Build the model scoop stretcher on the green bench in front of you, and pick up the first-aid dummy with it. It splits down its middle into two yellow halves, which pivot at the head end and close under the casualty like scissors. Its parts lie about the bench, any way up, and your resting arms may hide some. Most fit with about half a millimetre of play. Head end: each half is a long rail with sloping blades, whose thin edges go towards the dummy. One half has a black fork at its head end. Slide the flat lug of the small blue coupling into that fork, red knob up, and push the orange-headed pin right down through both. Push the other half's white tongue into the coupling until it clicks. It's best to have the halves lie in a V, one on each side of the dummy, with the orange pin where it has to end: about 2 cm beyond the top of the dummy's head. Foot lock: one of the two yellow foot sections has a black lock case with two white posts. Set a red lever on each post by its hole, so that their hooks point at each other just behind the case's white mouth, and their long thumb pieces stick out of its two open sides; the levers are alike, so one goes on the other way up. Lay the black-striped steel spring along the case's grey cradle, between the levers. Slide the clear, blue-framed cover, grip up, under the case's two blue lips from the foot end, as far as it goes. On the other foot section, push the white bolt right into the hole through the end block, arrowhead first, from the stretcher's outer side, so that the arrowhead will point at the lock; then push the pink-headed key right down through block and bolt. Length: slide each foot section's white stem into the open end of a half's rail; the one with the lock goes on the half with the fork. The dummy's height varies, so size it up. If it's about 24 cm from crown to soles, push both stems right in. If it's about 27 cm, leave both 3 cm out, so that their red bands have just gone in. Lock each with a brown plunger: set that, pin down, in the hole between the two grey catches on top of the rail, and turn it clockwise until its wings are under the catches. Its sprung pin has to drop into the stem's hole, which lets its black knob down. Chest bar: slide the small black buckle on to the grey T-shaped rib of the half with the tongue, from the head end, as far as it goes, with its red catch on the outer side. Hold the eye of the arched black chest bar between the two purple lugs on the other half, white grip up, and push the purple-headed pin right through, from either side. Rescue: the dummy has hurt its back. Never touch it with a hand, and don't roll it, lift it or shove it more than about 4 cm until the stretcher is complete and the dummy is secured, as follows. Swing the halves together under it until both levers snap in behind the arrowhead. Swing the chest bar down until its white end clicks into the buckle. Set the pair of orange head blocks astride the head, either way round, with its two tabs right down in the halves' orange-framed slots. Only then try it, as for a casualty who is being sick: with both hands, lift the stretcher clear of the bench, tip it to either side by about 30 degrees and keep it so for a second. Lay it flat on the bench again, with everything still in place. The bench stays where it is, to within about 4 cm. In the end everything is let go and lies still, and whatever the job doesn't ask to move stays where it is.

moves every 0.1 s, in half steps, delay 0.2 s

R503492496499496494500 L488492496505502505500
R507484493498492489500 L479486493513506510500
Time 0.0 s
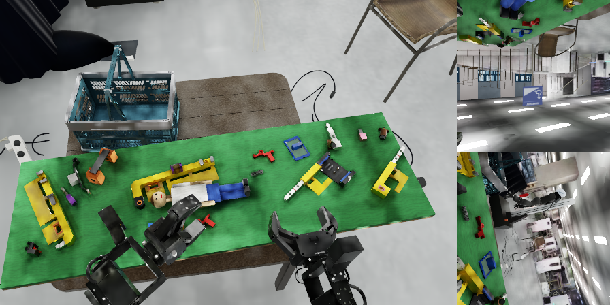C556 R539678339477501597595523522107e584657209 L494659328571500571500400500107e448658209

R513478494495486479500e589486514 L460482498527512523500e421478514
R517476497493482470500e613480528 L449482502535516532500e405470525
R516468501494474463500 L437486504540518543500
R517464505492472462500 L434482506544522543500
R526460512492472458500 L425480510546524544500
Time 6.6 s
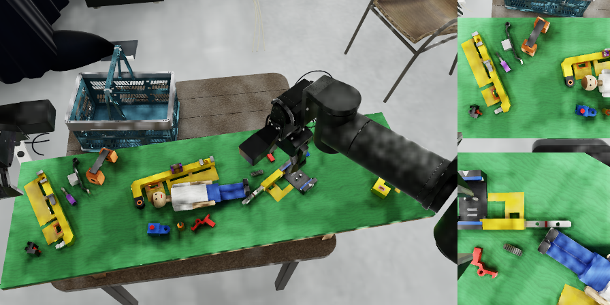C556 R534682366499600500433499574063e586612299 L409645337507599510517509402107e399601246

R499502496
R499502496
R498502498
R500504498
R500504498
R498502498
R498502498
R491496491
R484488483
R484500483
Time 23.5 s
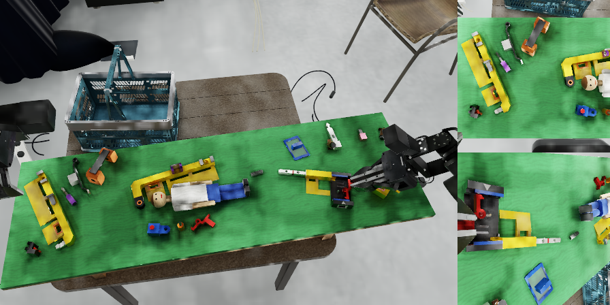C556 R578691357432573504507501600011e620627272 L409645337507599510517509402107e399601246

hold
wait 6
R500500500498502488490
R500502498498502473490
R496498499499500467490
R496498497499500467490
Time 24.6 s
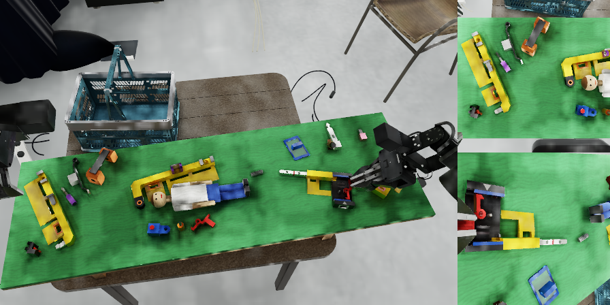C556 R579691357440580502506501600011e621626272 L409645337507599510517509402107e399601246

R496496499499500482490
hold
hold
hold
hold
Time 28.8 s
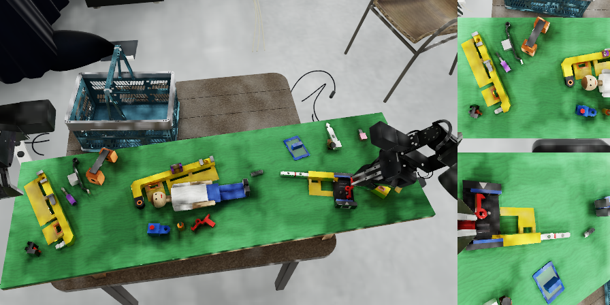C556 R580690356443582505509500600011e623625271 L409645337507599510517509402107e399601246

R501502504501494508490
hold
hold
hold
hold
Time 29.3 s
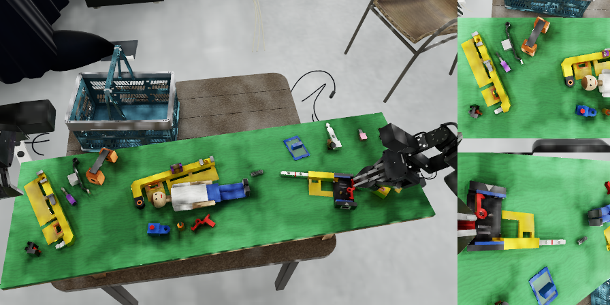C556 R580691356436577501503501600011e621626273 L409645337507599510517509402107e399601246

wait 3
R500504498
R501506496500502500490
R501512496
R501514496
R500516498
R500512498
R500508498498508500490
R503506496500516500490
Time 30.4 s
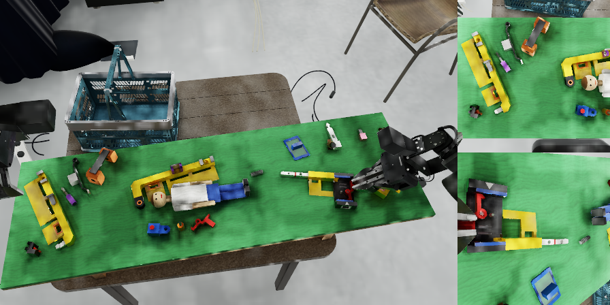C556 R580693356436577502504501600011e620627272 L409645337507599510517509402107e399601246

R503504494500510500490
R503504492
R503502496
R503502496
R503502496
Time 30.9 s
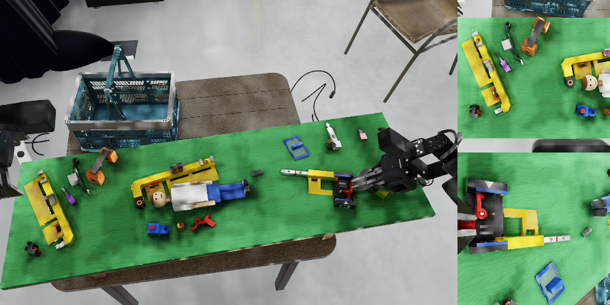C556 R580694356436577507511500599011e622627270 L409645337507599510517509402107e399601246

R503502496
R503502496
R503502496
R503502496
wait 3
R500502498500502500514
R500502500500502500506
hold
R497496504
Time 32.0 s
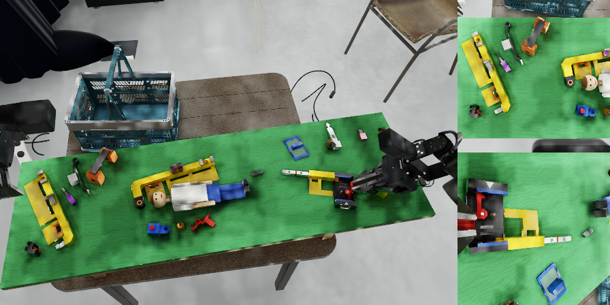C556 R581694356437577506511501599015e622627270 L409645337507599510517509402107e399601246

R497496504
R497496504
R497496504
R504488503
R508480501
R516468501
R518462499
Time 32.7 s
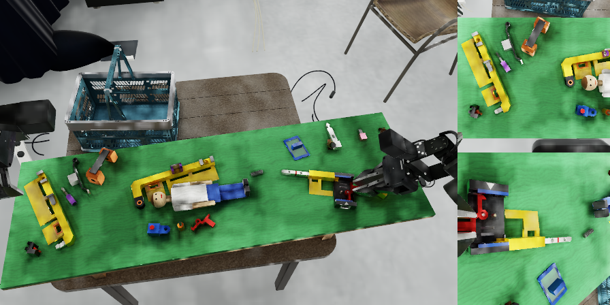C556 R581693356437577507511501599017e623627269 L409645337507599510517509402107e399601246

R520456501
R516456499
R508472499
R502490500
hold
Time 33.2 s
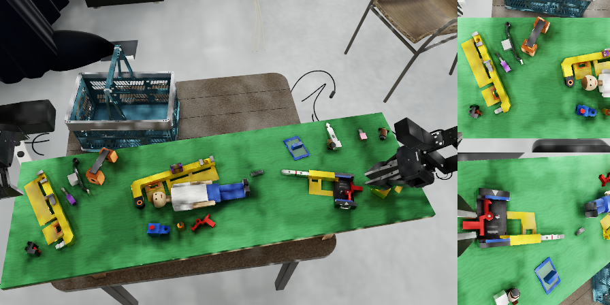C556 R585684355437577507512501599017e627623268 L409645337507599510517509402107e399601246

hold
R483488493499504504506
R468478487501508506505
R439482478505512509514
R412492468506516511512
R389500458504516513518
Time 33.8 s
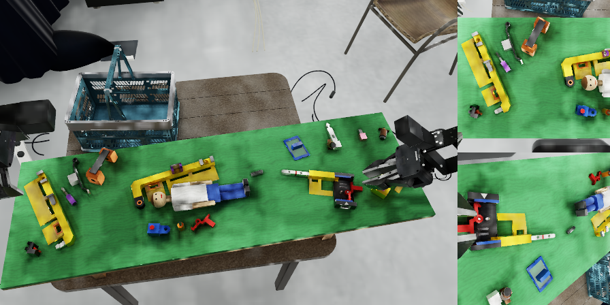C556 R581681354435575511517500599022e629623265 L409645337507599510517509402107e399601246

R382502455504516513512
R374502454504516513518
R372504453504514513513
R371502455504514513518
R373502456504514513512
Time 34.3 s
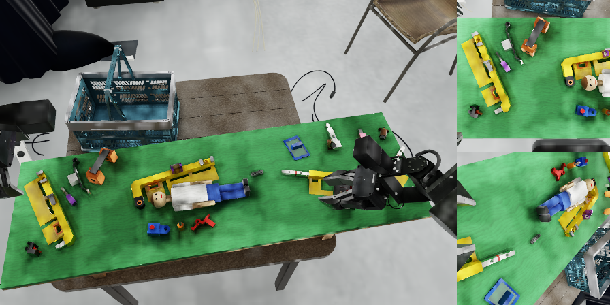C556 R553681345431567526533498594047e628630257 L409645337507599510517509402107e399601246

R371504457504514513507
R371506455502516512500
R371506455504516515500
R371506457504516515500
R384510463502516512500
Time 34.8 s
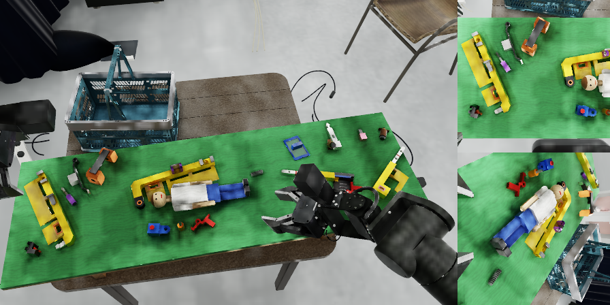C556 R522682336429559539547498588061e615644252 L409645337507599510517509402107e399601246

R398508469504514513500
R428510482502510511500
R449514490499506506500
R478508500
R490500500
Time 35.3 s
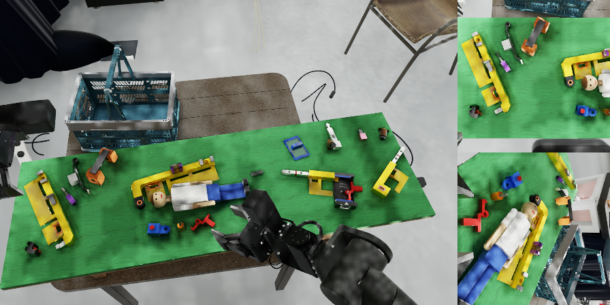C556 R499684330430551550558501581061e598654246 L409645337507599510517509402107e399601246

R499498504
R499498504
R499498504
R499498504
R499498504
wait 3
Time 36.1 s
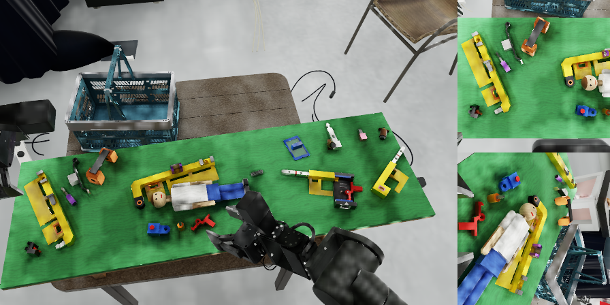C556 R497685329430550550559501581061e595655245 L409645337507599510517509402107e399601246

R495518505502502500473
R489536508502502500473
R480542509498500500481
R475534514498500500495
R477520515
R482514511
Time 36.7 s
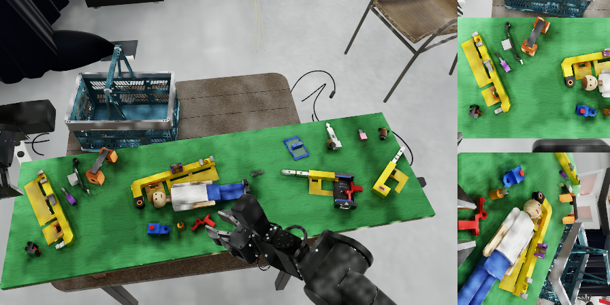C556 R494691332430550552560500580036e593656246 L409645337507599510517509402107e399601246

R491506507500500500465
R496502501500500500465e504496511
R500500498500500500477e509496508
R502502500500498500490
R502502500500500500490
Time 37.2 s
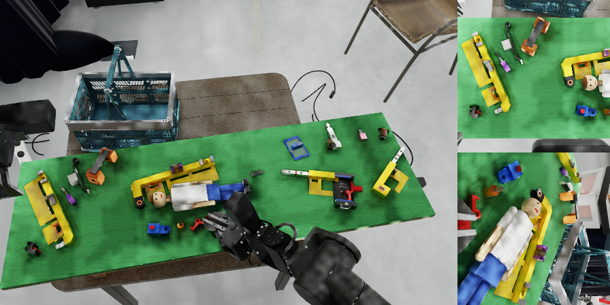C556 R491693334431550552560500580010e590656248 L409645337507599510517509402107e399601246

R500502498500500500490
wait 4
R502488498493504503490
R504476499489510506490
R508470501479522515490
R508476499472532522490
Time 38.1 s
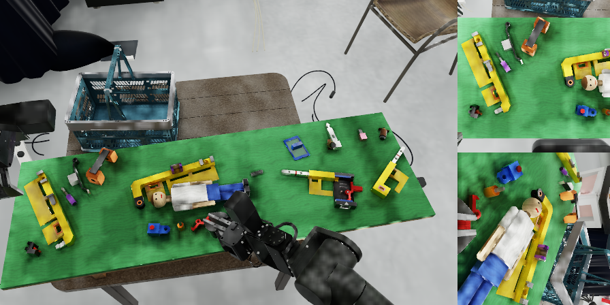C556 R491692334431550552561503579010e590656248 L409645337507599510517509402107e399601246

R514482500466540525491e466514460
R518486499459542528491e464510462
R524488502459542528491
R522488500459544528491
R523492498459546528491
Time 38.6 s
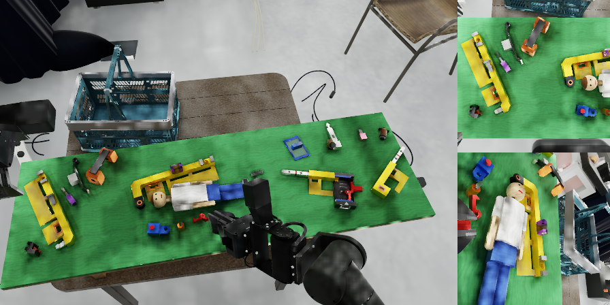C556 R494688333438553557578537551010e582659240 L409645337507599510517509402107e399601246

R523494498459546530491e492502474
R527500498459544528491e511500483
R527506494459542526491
R523504494459542526491
R523502494459542528491e507500483
